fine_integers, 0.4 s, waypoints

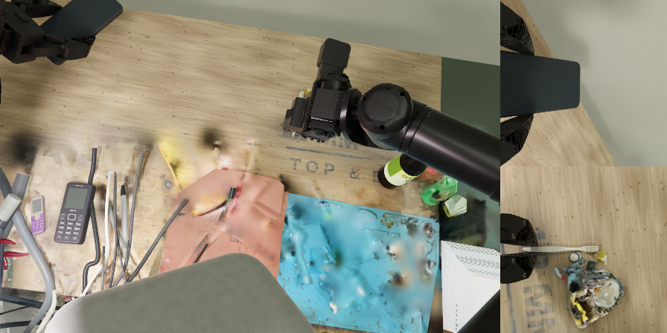R 480 -257 13, 23 -7 -97, -26 -97 0, 6. L 632 174 128, 57 -54 -62, -69 -72 0, 77. Camera 149 0 850, 28 -17 -95, -5 -98 17
48009,-25677,1296,30578,-4035,3776,642,63217,17355,12841,23791,-9580,11613,7668

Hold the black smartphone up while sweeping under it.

48164,-24614,2179,30592,-3939,3718,0,60771,12842,10961,22173,-11960,10614,5996
